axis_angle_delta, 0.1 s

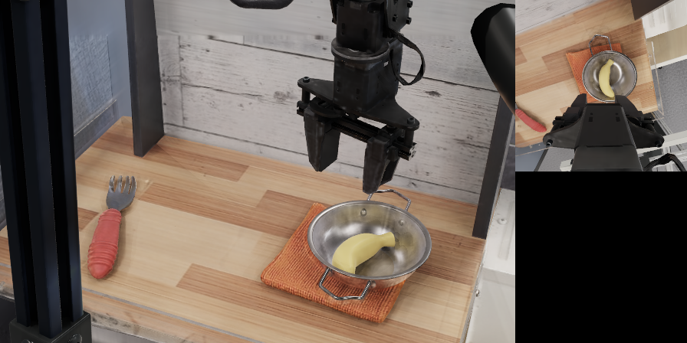R 300 -46 109, 1 0 -100, -30 -95 0, 37. Camera -174 -174 437, 76 32 -57, 39 -92 0

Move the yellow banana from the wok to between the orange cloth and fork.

position: 0.2 -0.7 -2.7; rotation: 0.08 0.28 -0.96 2.5; gripper: 3.6
